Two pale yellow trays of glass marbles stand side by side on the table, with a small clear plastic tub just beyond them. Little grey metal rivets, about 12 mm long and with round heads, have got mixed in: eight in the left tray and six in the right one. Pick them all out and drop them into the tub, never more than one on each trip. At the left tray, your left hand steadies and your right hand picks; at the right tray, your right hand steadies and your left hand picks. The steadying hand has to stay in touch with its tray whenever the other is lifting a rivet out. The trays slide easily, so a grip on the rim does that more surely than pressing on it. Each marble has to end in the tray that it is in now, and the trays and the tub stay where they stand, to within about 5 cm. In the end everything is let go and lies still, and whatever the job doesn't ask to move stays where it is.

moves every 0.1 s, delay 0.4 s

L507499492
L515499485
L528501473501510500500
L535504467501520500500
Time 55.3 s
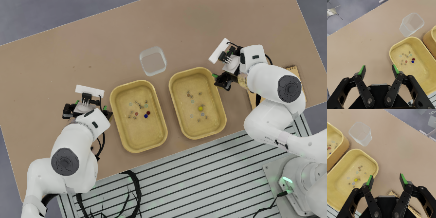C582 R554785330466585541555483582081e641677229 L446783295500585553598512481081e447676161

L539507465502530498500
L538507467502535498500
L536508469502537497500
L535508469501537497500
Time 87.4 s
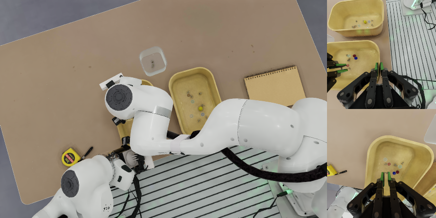C582 R478799290500600499580500559011e590700259 L490800259552581527529512405005e407686161

R521502560500526499490
R519507559500528499490
R516514549500523499490
R513516540500517500490
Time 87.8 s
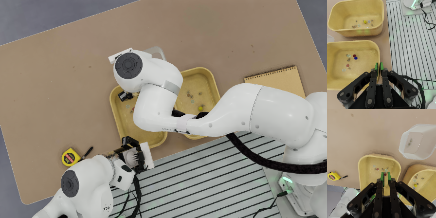C582 R486791310500600499587501549011e594699263 L490800259552581527529512405005e407686161

R507518523500511500490
R503518515500507500490
R499511504500503500490
R499502501
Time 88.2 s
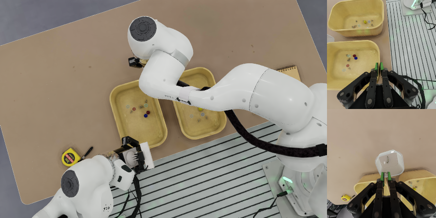C582 R495795332500600499599500515011e594703270 L490800259552581527529512405005e407686161

R500497500
hold
hold
hold
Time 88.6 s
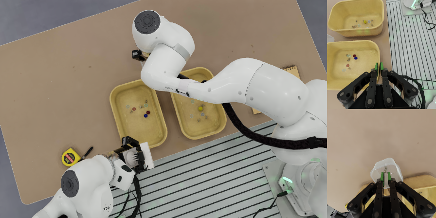C582 R496801338500600498600500506011e592706273 L490800259552581527529512405005e407686161

hold
R500499500501500500514
R500498500500500500505
R498490496500501500505
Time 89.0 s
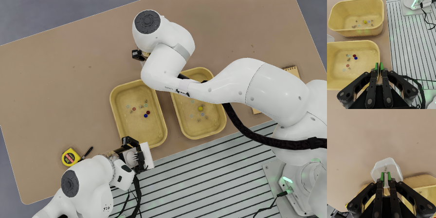C582 R496800338500600498600500506010e593706272 L490800259552581527529512405005e407686161

R497482493
R490475478500507499500
R485475465500512499500
R479484452501516499500
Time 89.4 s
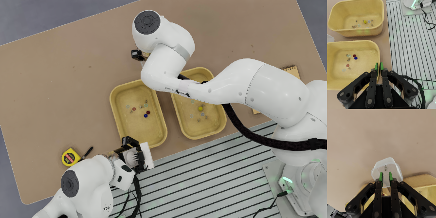C582 R496800337500600498600500506017e593706272 L490800259552581527529512405005e407686161

R478490449501520500500
R478499447500521500500
R476502447500522500500
R479510452500519500500
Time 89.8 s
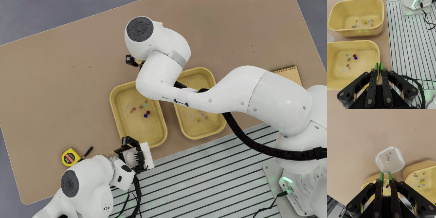C582 R491790327500600498600500493015e592703267 L490800259552581527529512405005e407686161

R480514457501516500500
R486520470501511500500
R489522478500506500500
R494521490
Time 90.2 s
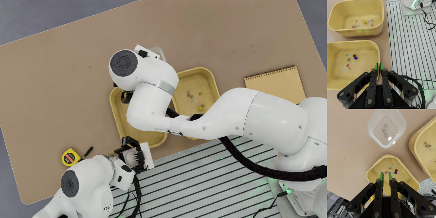C582 R481790304500600498593499464015e590701259 L490800259552581527529512405005e407686161

R496518496
R498508499
R499502499
hold
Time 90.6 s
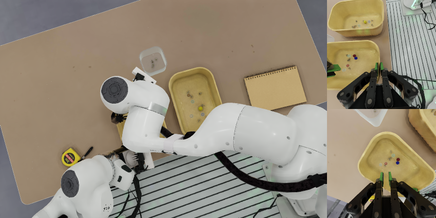C582 R476798292500600498587499451015e586702255 L490800259552581527529512405005e407686161

hold
hold
hold
R500510498
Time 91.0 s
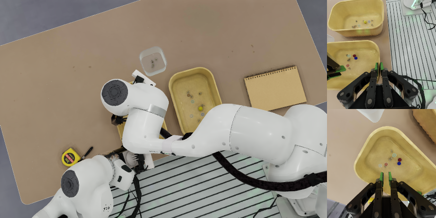C582 R475801291500600498587499451015e585703255 L490800259552581527529512405005e407686161

R500520496
R498524497
R498519500
R499508502
R500503501
R499501503
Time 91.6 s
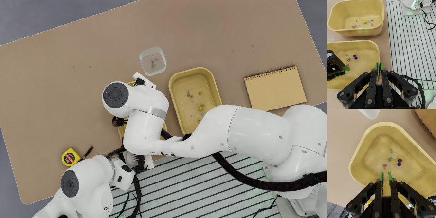C582 R476806290500600498587499451015e585703255 L490800259552581527529512405005e407686161

R499501506
R499501505
R499502502
R499505499
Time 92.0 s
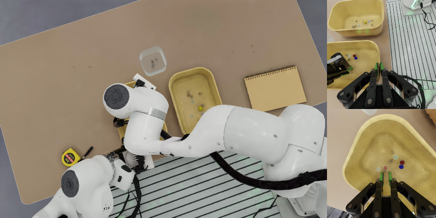C582 R476809290500600498587499451015e584705256 L490800259552581527529512405005e407686161

R499507500
R499507500
R499505501
R499502501
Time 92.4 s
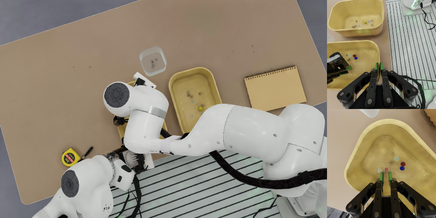C582 R476810291500600498587499451015e583705256 L490800259552581527529512405005e407686161

hold
hold
hold
R499500501501500500484
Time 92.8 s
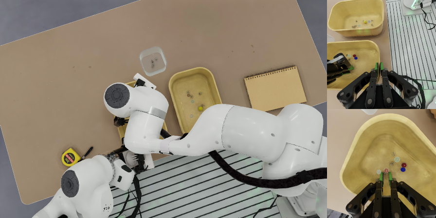C582 R476812291500600498587499451015e583706256 L490800259552581527529512405005e407686161

R499500500500500500484
R499500500500500500487
R500499500500500500493
R501489501500500500493
R501479502500500500493
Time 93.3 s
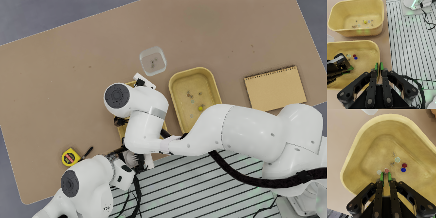C582 R475812291500600499587499451010e583706256 L490800259552581527529512405005e407686161

R506464511
R511458519
R518462536
R522469546
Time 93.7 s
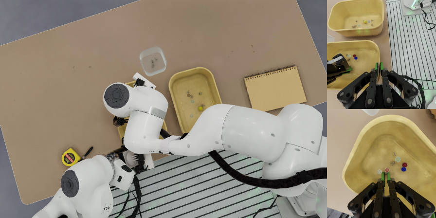C582 R475810292500600499587500451007e583705256 L490800259552581527529512405005e407686161

R524483554
R525490555
R524501552
R522507550
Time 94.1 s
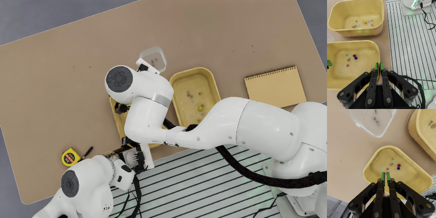C582 R480794303500600499587500451007e588701257 L490800259552581527529512405005e407686161

R517515541
R512517533
R507519518
R504518510
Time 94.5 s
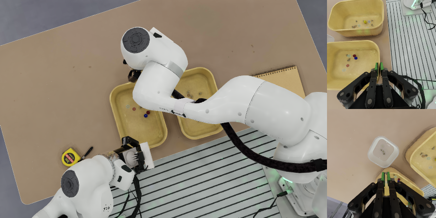C582 R491791325500600499587499451007e591702264 L490800259552581527529512405005e407686161

R501509503
R500502501
R500498500
hold
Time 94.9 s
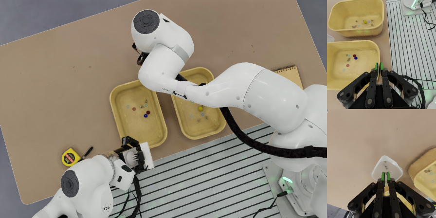C582 R496800337500600499587499451007e591705269 L490800259552581527529512405005e407686161

hold
hold
R501499499500500500514
R500498500500500500511
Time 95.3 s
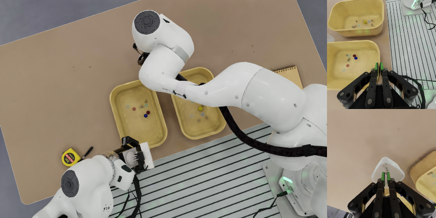C582 R496800338500600499587499451007e591706270 L490800259552581527529512405005e407686161

R499488496500502500511
R497480492
R492473474500510499500
R487475459500518499500
R483485444500524499500
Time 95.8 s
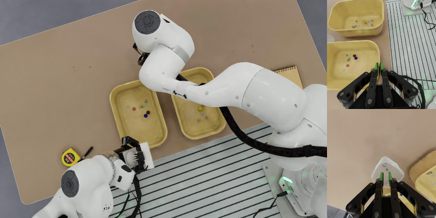C582 R496799338500600499587499450016e591705269 L490800259552581527529512405005e407686161

R483494441501528500500
R484507444501527500500
R484514448501524500500
R488521461500517500500
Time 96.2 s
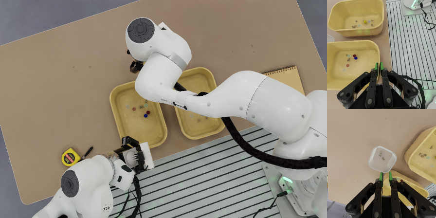C582 R492790325500600498576498435017e592701263 L490800259552581527529512405005e407686161

R491524473500511500500
R495522487500505500500
R496520494
R498510499
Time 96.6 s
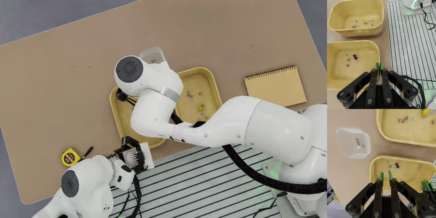C582 R485792302500600498548498412017e591697254 L490800259552581527529512405005e407686161

R499503501
hold
hold
hold
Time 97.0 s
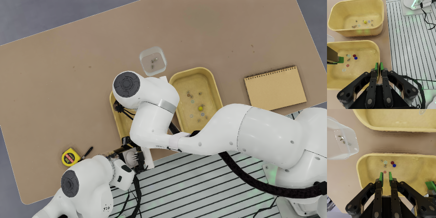C582 R484801296500600498542498409017e589698253 L490800259552581527529512405005e407686161

hold
R499511500
R498522500
R498527501
R498523501
R500513500
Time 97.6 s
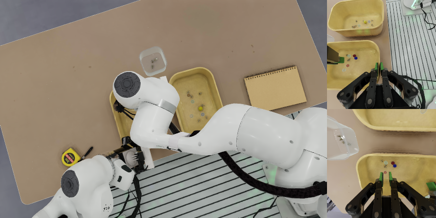C582 R483801296500600498542498409017e589699253 L490800259552581527529512405005e407686161

R500510500
R499505500
R499502500
hold
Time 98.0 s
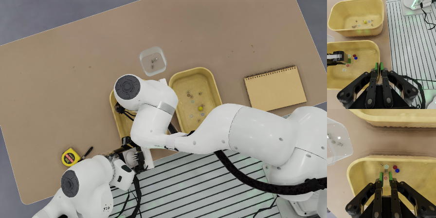C582 R483811296501600498542498409017e586701254 L490800259552581527529512405005e407686161

hold
hold
R500500501500500500482
R500500501500500500482
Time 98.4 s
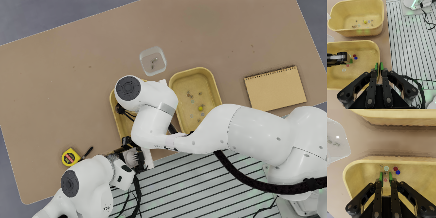C582 R483812296500600498542498409017e586702254 L490800259552581527529512405005e407686161

R500499500500500500485
R500499500500500500489
R500488500500500500489
R500476501500500500489
R501470500
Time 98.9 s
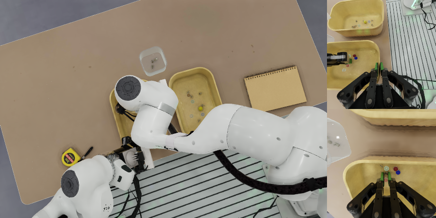C582 R483812296500600498542498409011e586702254 L490800259552581527529512405005e407686161

R501473500
R501489500
R501497500
hold
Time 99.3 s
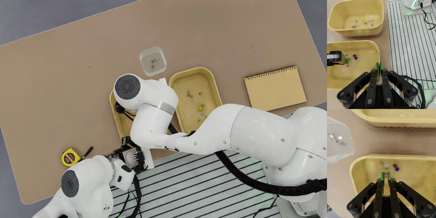C582 R483804296500600498542499409011e587700253 L490800259552581527529512405005e407686161

hold
hold
hold
R501491504
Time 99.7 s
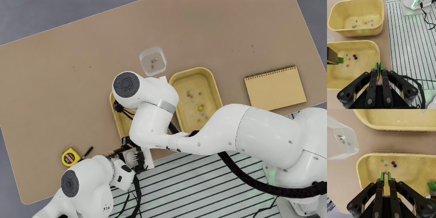C582 R483801296500600498542498409011e589699253 L490800259552581527529512405005e407686161

R502482507
R508474522
R512475535
R517485551
R517492556
R516502555
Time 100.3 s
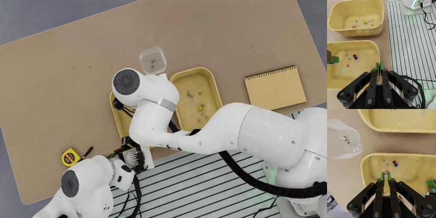C582 R484796299500600499542499409011e589698254 L490800259552581527529512405005e407686161

R515507552
R512514541
R510517533
R505518518
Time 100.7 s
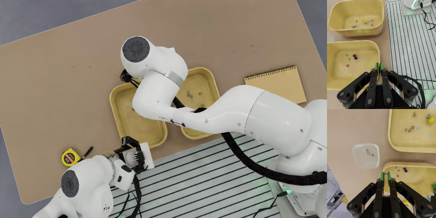C582 R491791320500600499541499409011e591699259 L490800259552581527529512405005e407686161

R502518510
R500510502
R500503501
R500498500
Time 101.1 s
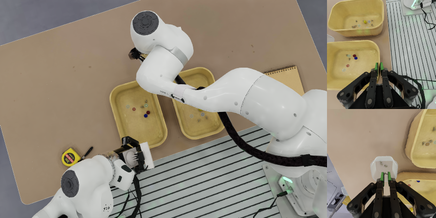C582 R496798337501600498542498409011e589705266 L490800259552581527529512405005e407686161

hold
hold
hold
hold
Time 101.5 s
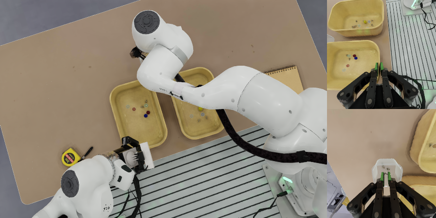C582 R496800338500600499542499409011e589706267 L490800259552581527529512405005e407686161

hold
R500498500500500500514
R500497500500500500505
R499488496500501500505
R498480492
R494474474500502500500
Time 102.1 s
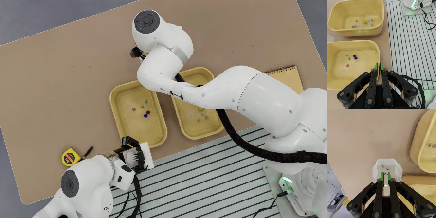C582 R496800338500600498542498409011e589706267 L490800259552581527529512405005e407686161

R490475459500503500500
R486485444501504500500
R486494440501505499500
R487507444501505499500
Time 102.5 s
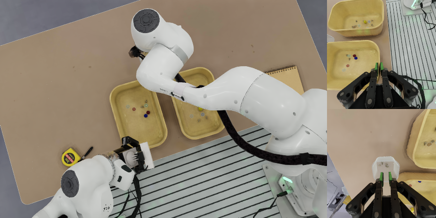C582 R495794335500600498541498409016e590704265 L490800259552581527529512405005e407686161

R488514449501504500500
R492521463501503500500
R494524472
R496522487
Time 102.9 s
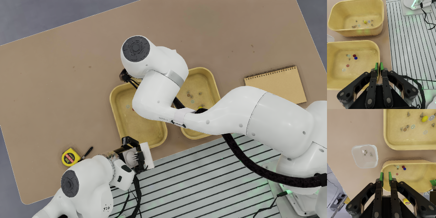C582 R489789313500600498535498407016e592698257 L490800259552581527529512405005e407686161

R498520495
R500510500
R500503500
hold
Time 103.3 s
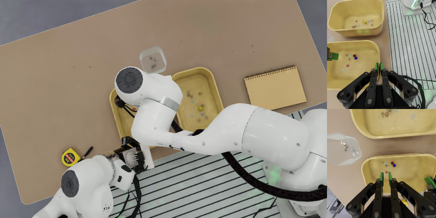C582 R486797297501600498532498405016e591697252 L490800259552581527529512405005e407686161

hold
hold
hold
R500511500
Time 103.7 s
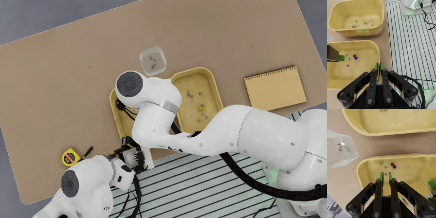C582 R485801297501600498532498405016e590698252 L490800259552581527529512405005e407686161

R500522500
R499527500
R498524500
R499513500
R499510500
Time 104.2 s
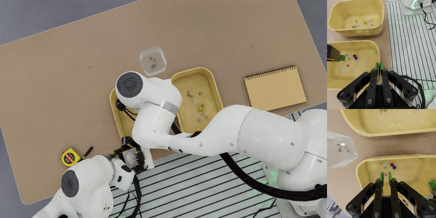C582 R486803297501600499532498405016e589698252 L490800259552581527529512405005e407686161

R499505500
R499502500
hold
hold
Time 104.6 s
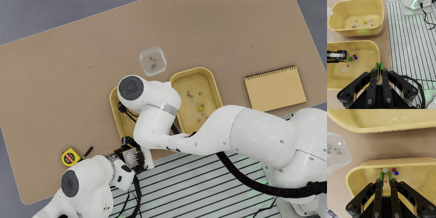C582 R486811297501600499532499405016e587700253 L490800259552581527529512405005e407686161

hold
R499500500500501501484
R499499500500501501484
R501499500500500500487
R501499500500500500493
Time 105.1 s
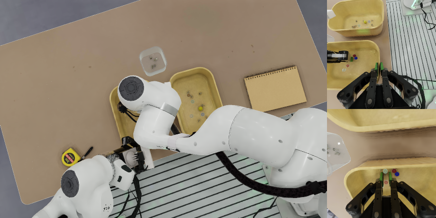C582 R486812297501600499532499405016e587700253 L490800259552581527529512405005e407686161

R501488502500500500493
R501477503500500500493
R504460514
R507454524
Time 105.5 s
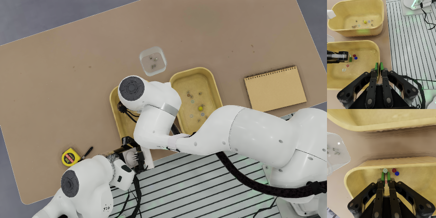C582 R485812296500600499532499405007e587700253 L490800259552581527529512405005e407686161

R512461544
R515471555
R515489562
R514500561
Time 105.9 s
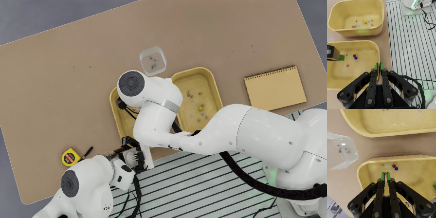C582 R486801300500600499532499405007e590698253 L490800259552581527529512405005e407686161

R511514549
R508519540
R504521523
R501520513
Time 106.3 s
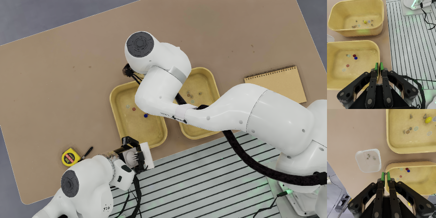C582 R493791323500600499531499405007e592699259 L490800259552581527529512405005e407686161

R499511503
R499503501
R499498500
hold
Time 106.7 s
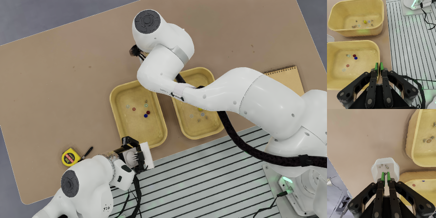C582 R497798337501600499532499405007e589705266 L490800259552581527529512405005e407686161

hold
hold
hold
R500499501500500500514
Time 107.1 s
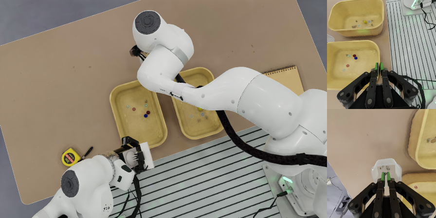C582 R497800338500600499532499405007e589706266 L490800259552581527529512405005e407686161

R500498501500500500511
R500489498500499500510
R500480496
R497469481500495500500
R495465469500492500500
R493477451500488500500
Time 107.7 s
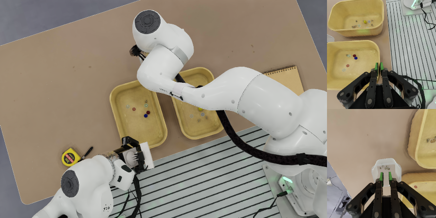C582 R496799338500600499532499405017e589705266 L490800259552581527529512405005e407686161

R493490444500486500500
R493511447501487500500
R493521454501488500500
R497530470501492500500
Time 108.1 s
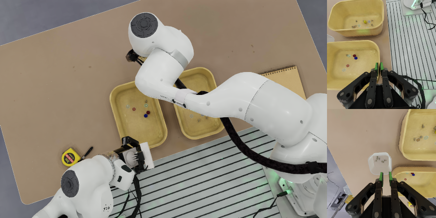C582 R494787328500600498541498409017e591701262 L490800259552581527529512405005e407686161

R498530482501495501500
R499524493
R499520496
R499510500
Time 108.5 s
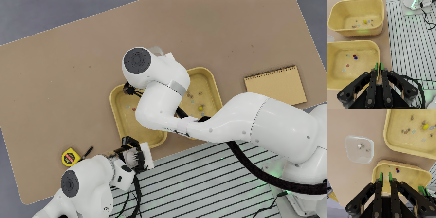C582 R491791307501600498557498418017e594695255 L490800259552581527529512405005e407686161

R500503500
hold
hold
hold
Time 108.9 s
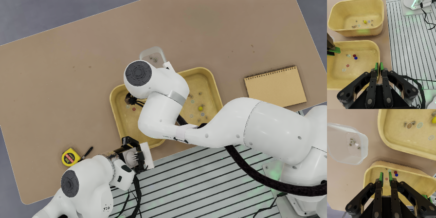C582 R491801304500600498560499420017e593696254 L490800259552581527529512405005e407686161

hold
R500512499
R500523498
R499527499
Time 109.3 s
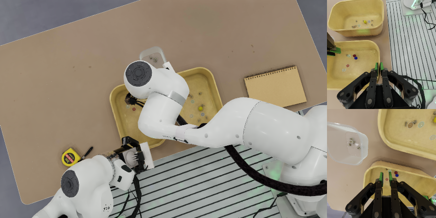C582 R490801304500600499560499420017e592696254 L490800259552581527529512405005e407686161

R498522501
R498509498
R497504496
R497501496
R499502499
